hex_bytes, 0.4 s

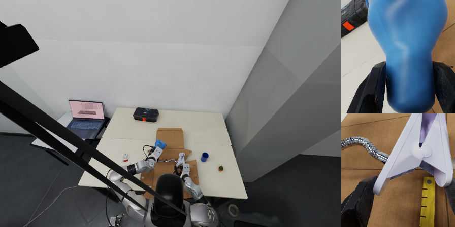R 73 976 387, -26 40 88, 95 24 18, 72. L -105 880 456, 17 51 84, 81 42 -41, 45. Camera 1034, 0 72 69, 100 0 0

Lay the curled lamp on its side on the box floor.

7747507AB99F7096589DD6B486976769B7838E0FFF
